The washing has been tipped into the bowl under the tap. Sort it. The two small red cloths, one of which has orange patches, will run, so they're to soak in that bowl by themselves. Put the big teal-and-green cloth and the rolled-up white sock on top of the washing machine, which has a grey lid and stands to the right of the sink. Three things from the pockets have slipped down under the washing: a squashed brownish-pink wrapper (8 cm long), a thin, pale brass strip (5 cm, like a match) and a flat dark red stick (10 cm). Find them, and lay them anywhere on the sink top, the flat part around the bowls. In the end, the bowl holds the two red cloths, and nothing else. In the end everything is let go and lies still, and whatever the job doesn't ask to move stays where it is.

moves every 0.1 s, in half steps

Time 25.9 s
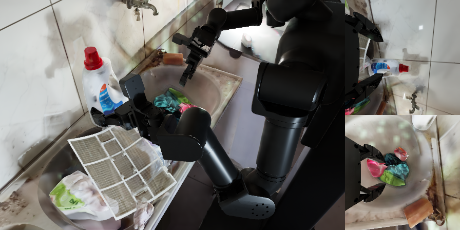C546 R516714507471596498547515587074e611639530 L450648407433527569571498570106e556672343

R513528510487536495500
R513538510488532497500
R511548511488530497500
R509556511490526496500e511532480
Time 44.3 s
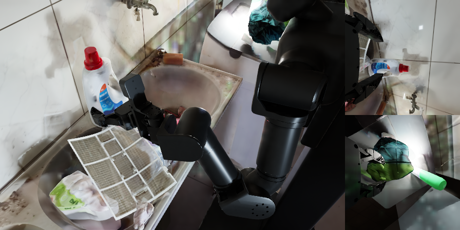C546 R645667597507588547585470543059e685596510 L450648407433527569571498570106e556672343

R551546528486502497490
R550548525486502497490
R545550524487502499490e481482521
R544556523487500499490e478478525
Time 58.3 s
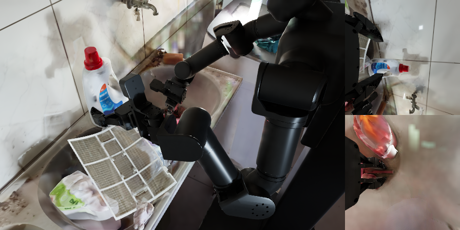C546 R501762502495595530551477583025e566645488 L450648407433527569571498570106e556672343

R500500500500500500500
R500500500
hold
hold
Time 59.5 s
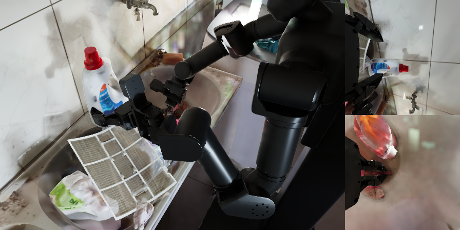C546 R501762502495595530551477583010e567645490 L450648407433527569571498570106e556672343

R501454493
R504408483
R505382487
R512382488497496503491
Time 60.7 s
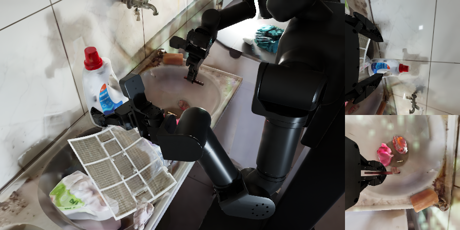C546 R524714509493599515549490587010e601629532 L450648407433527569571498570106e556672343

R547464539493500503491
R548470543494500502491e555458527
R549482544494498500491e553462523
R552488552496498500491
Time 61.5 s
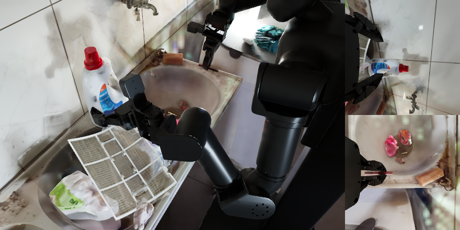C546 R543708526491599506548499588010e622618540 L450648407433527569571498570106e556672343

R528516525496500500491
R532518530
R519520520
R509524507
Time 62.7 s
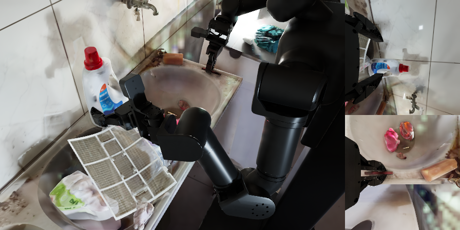C546 R548717531491600505548500588015e624619539 L450648407433527569571498570106e556672343

R499502498500500500510
hold
hold
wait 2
R493464490
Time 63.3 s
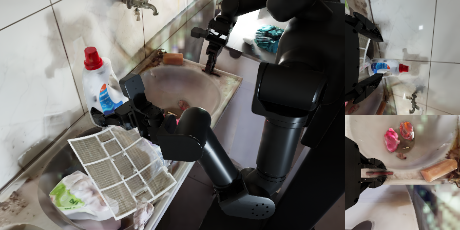C546 R548716530492600504548500588021e624619539 L450648407433527569571498570106e556672343

R486428482
R462448473503498503500
R450492465509496501500
R449518450508494499500
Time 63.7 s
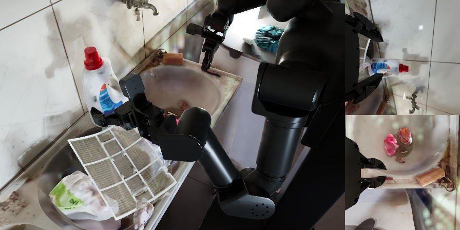C546 R541710525492599508547496588021e619619539 L450648407433527569571498570106e556672343

R450522449506494498500
R455524454506496498500
R453526455506498498500
R455526454506498498500
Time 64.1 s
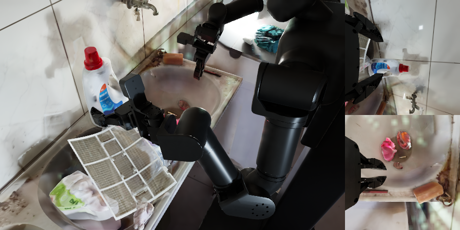C546 R531714515493599512545492589021e607625536 L450648407433527569571498570106e556672343

R453524455506498500500
R453524455506496500500
R455524456507496497500
R455526456507498497500
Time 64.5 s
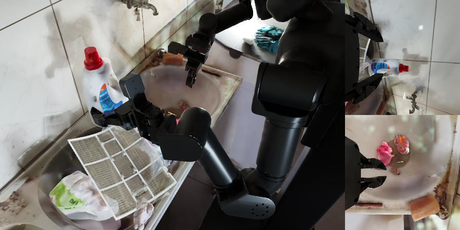C546 R522719507494598517543487589021e596629530 L450648407433527569571498570106e556672343

R453524455506498500500
R453524457506498500500
R453524457507498497500
R454532459509496496500
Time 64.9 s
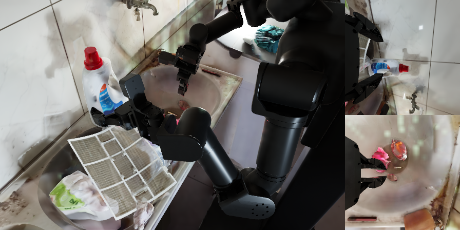C546 R513724498495597522541482589021e584633522 L450648407433527569571498570106e556672343

R454536463510496498500
R461546475508498499500e446504449
R466554482e453506450
R477560503506498498500
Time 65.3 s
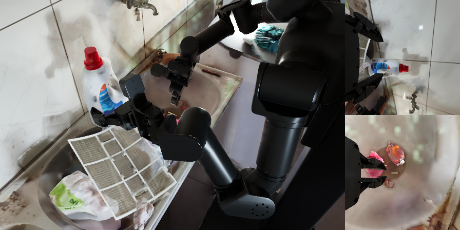C546 R505734493495596526539478589021e574635512 L450648407433527569571498570106e556672343

R485564511
R495564515504500498500
R498552516
R501542513
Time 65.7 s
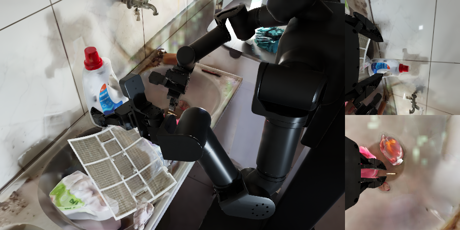C546 R503744495495596528539476589021e571638505 L450648407433527569571498570106e556672343

R501522508
R502518506502498499500
R498520505
R502522506
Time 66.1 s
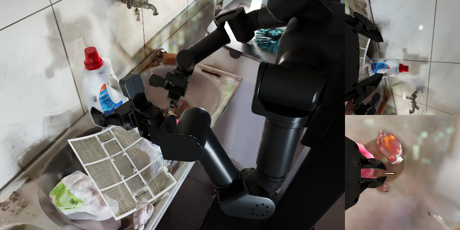C546 R503749497495596528538476589021e570640502 L450648407433527569571498570106e556672343

R500518506501500497500
R500516504e497512482
R499514503
R502516499
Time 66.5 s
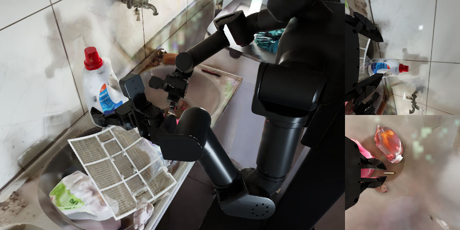C546 R503752498496596529538475589021e569641499 L450648407433527569571498570106e556672343

R498512501
R501508502
R500504500
R502502499
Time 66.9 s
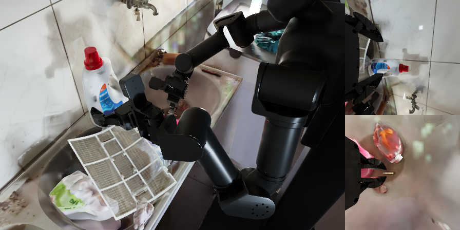C546 R503754498496596529538475589021e569642498 L450648407433527569571498570106e556672343

R499500498
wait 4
R499506503503500501500
R500510504
R501510502
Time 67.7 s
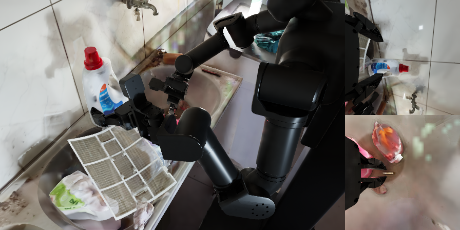C546 R503755499495595530538474589021e568642497 L450648407433527569571498570106e556672343

R499510503
R497512503
R500510504
R500510504
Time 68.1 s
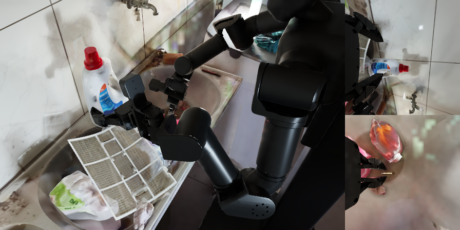C546 R502757499495595530538474589021e567643494 L450648407433527569571498570106e556672343

R500514504
R501510502
R502510506500502500500
R498512505
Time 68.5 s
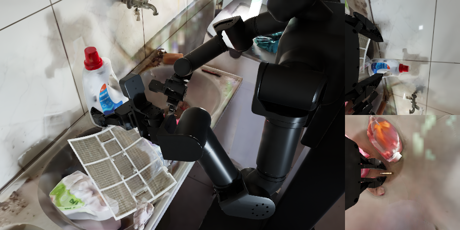C546 R502759500495595530538474589021e567643492 L450648407433527569571498570106e556672343

R500510504
R500510504
R500514506503500501500
R502510504
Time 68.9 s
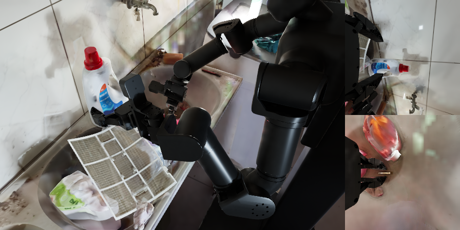C546 R502761501495595531539474588021e566644489 L450648407433527569571498570106e556672343

R500506500
R498504501
R498506501
R498506501
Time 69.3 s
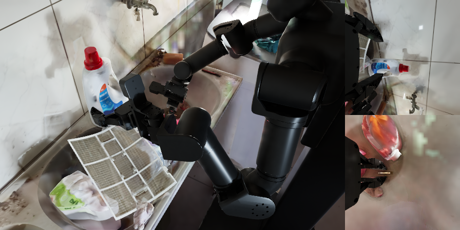C546 R502762501494595531538473588021e566645488 L450648407433527569571498570106e556672343

R498506501
R499506498
R499506498
R499506498
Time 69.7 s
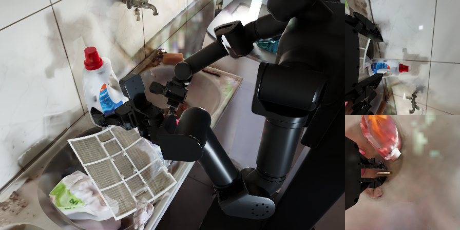C546 R502763502493595531539474588021e566646487 L450648407433527569571498570106e556672343

R499506498
R500500500500500500500
hold
hold
hold
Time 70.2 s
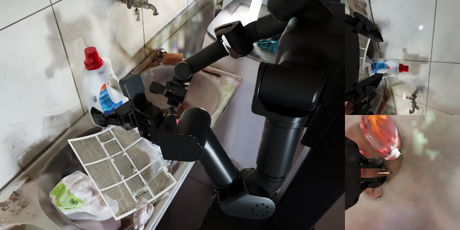C546 R502763502493595531539474588021e566646487 L450648407433527569571498570106e556672343

R500500500500500500479
R500500500500500500479
R500500500500500500486
hold
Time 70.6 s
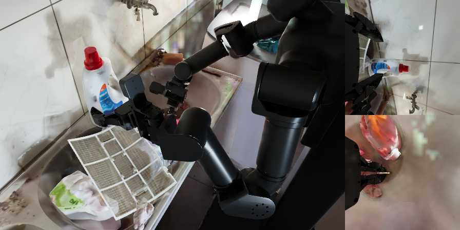C546 R502763502493595531539474588004e567645489 L450648407433527569571498570106e556672343

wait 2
R502452490
R504404483
R500378489495500504497
R503376497493500505497
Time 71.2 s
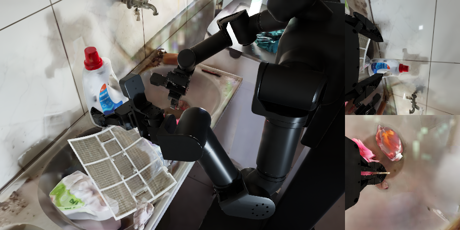C546 R505745500495595531539474588004e574642505 L450648407433527569571498570106e556672343

R518384523488502503497
R528388540484504503497
R533392558486506502497e565466577
R534396555486506502497e563464567
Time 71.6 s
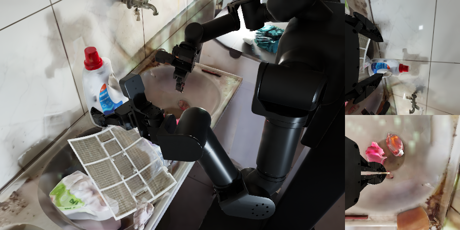C546 R512724507495598520541483589004e585635521 L450648407433527569571498570106e556672343

R533412553486508502497
R532424560488506503497
R532444560490504502497
R530458561492504501497
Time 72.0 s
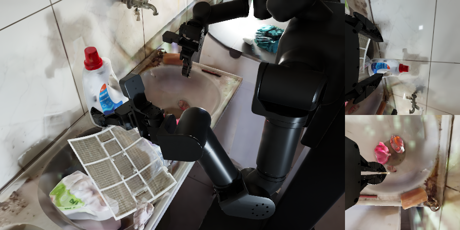C546 R519711518496599512545492589004e595628531 L450648407433527569571498570106e556672343

R531474563492504501497
R529482568492504501497e532466524
R530492572494506500497e527472519
R532494571496506500497
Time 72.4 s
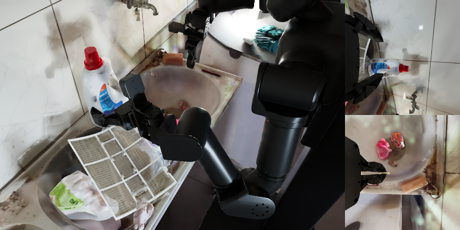C546 R525708530495600506546497589004e601623535 L450648407433527569571498570106e556672343

R521498545
R515504539498502501497
R515510535494502500497
R518512542496504500497
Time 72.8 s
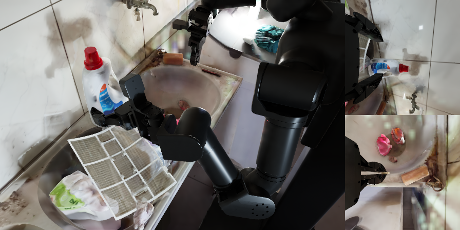C546 R529710538495600503547500588004e603622536 L450648407433527569571498570106e556672343

R510516528
R503520512
R503522503
R500518500
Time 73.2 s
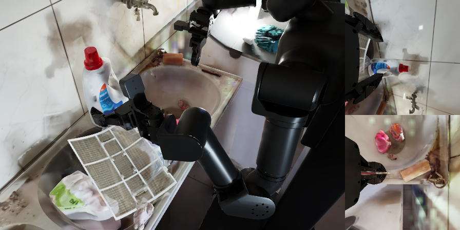C546 R530713541495600503548500588004e603623535 L450648407433527569571498570106e556672343

R499516503
R499516503
R501516502
R500516500
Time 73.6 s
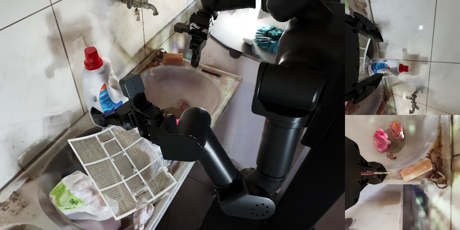C546 R530716541495600503548500588004e603624535 L450648407433527569571498570106e556672343

R500510500500502500514
R499504498500500500512
R500500500500500500510
hold
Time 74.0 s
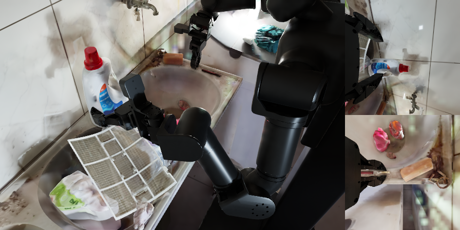C546 R530717541495600503548500588014e603624535 L450648407433527569571498570106e556672343

hold
hold
hold
hold
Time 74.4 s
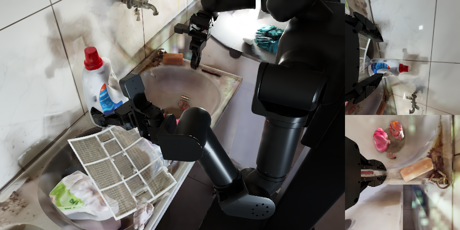C546 R530717541495600503548500588015e603624535 L450648407433527569571498570106e556672343

hold
hold
hold
hold
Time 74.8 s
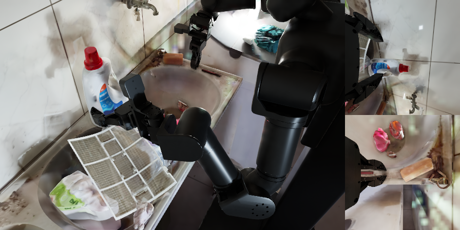C546 R530717541495600503548500588015e603624535 L450648407433527569571498570106e556672343

hold
R494464485
R488430472
R477460462508502503500
R476508454514504503500
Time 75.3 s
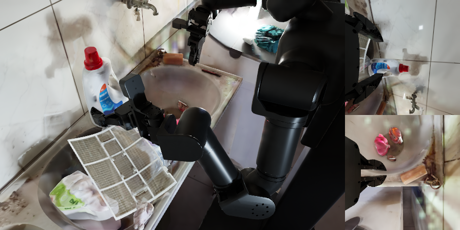C546 R527709536494600507550497586015e603623535 L450648407433527569571498570106e556672343

R484536435510500498500
R483540433508500499500
R482538436509502501500
R484538435510502498500
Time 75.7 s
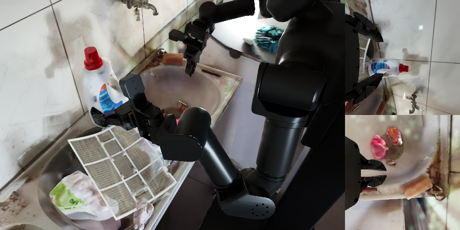C546 R523716524495599514552490585015e601629532 L450648407433527569571498570106e556672343

R481538434510502498500
R481538434509500501500
R482542438511502500500
R484544442513502499500
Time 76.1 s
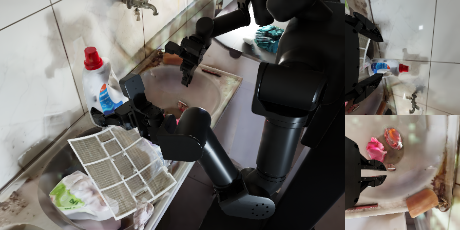C546 R518723512495597523553484583015e595636527 L450648407433527569571498570106e556672343

R485556454508502499500
R489566470506502500500
R496566495
R501558502504500498500e482510484
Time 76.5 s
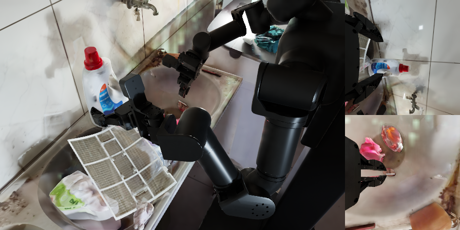C546 R516735507495596526554481582015e590641521 L450648407433527569571498570106e556672343

R502546514e484504487
R499524507
R499520509
R499522507
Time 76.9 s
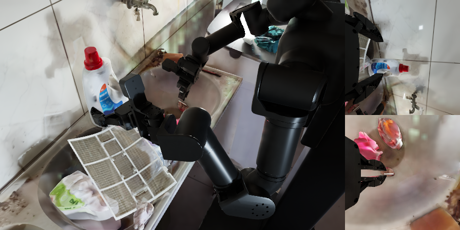C546 R515741509495596528554480582015e588642519 L450648407433527569571498570106e556672343

R503524507502502499500
R503520503
R502518504
R500516506
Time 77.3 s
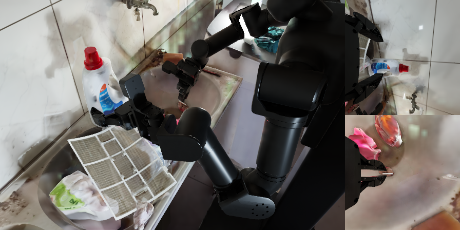C546 R515744510495596528555479581015e588643518 L450648407433527569571498570106e556672343

R502518506
R503518503502500499500
R503512501
R502506499
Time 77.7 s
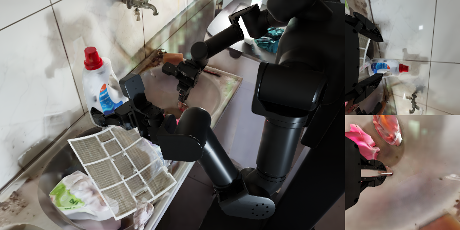C546 R515746511495596529555478581015e587643517 L450648407433527569571498570106e556672343

hold
hold
R501508502
R502514504
R502512504
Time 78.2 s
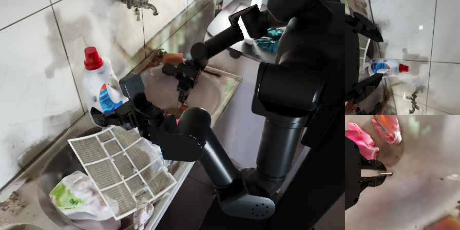C546 R515748511495596529555478581015e587644516 L450648407433527569571498570106e556672343

R502512504
R502514504
R503514501
R503514501
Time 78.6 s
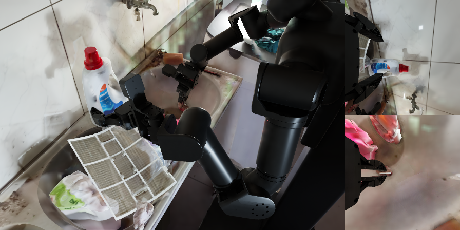C546 R515750512495596529555478581015e586644515 L450648407433527569571498570106e556672343

R502514504
R502512504
R503512503
R503514501
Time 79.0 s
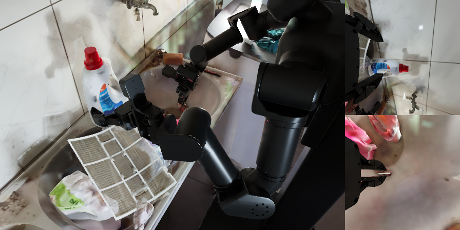C546 R515752513495596529555479581015e586645515 L450648407433527569571498570106e556672343

R503514503501500497500
R503510501
R500506500
R501504502
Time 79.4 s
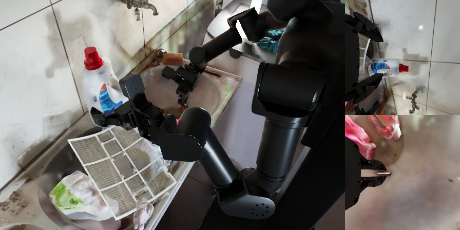C546 R515754513496596529555478581015e584645513 L450648407433527569571498570106e556672343

R501504502
R501504502
R501504502
R501506502
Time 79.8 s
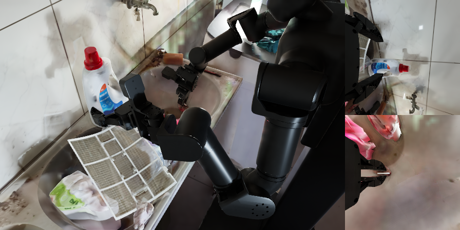C546 R515754513496596529555478581015e584645513 L450648407433527569571498570106e556672343

R500500500
R500500500
hold
hold
R500500500500500500485
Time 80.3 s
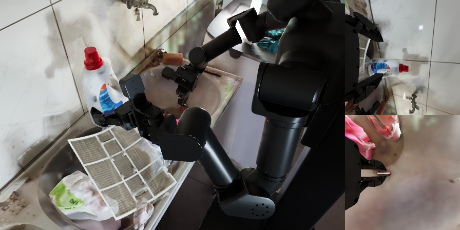C546 R515754513496596529555478581013e584645513 L450648407433527569571498570106e556672343

R500502500500500500485
R501502502500500500491
hold
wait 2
R502494499498500501516
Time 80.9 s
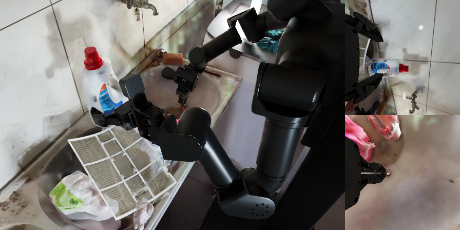C546 R515754513496596529555478581001e585645513 L450648407433527569571498570106e556672343

R502490499498500501516
R502488499490498507514
R500490500479496511506
R501490508477496512500
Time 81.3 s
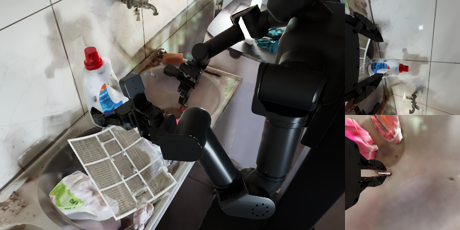C546 R515753513490598519554489584015e588644517 L450648407433527569571498570106e556672343

R499488509478496514500
R497490503486498508500
R500494506
R497496497
